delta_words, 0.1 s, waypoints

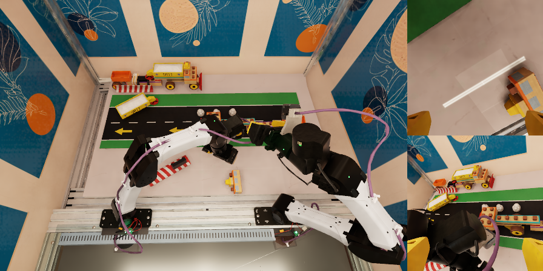R 179 561 362, -41 34 85, 89 36 28, 78. L 69 834 390, 16 98 8, 86 -10 -49, 76. Camera 943, 0 87 50, 100 0 0

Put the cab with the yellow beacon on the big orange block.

R right 10 up 9 near 19 tipaway 2 ccw 3 tipleft 1 close 1 L right 15 down 7 near 25 tipaway 4 ccw 11 tipleft 5 open 1
